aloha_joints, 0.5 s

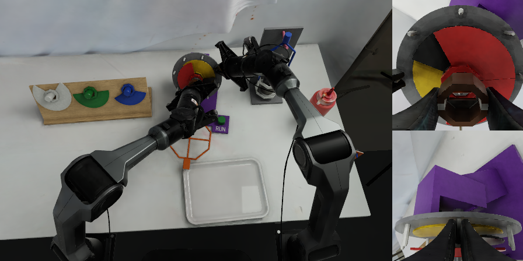R joints 16 121 -102 34 42 39, 525 -85 184, 49 51 -70, -49 -50 -71, 5. L joints -44 118 -84 73 30 52, 468 -6 168, 84 -13 -53, -18 86 -49, 40. Camera -5 -8 871, 42 0 -91, -2 -100 -1
[-0.771, 2.061, -1.468, 1.273, 0.528, 0.908, 0.40, 0.286, 2.116, -1.788, 0.599, 0.737, 0.680, 0.05]

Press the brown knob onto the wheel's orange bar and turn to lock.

[-0.784, 2.077, -1.488, 1.284, 0.561, 0.896, 0.28, 0.287, 2.120, -1.799, 0.601, 0.752, 0.685, 0.00]
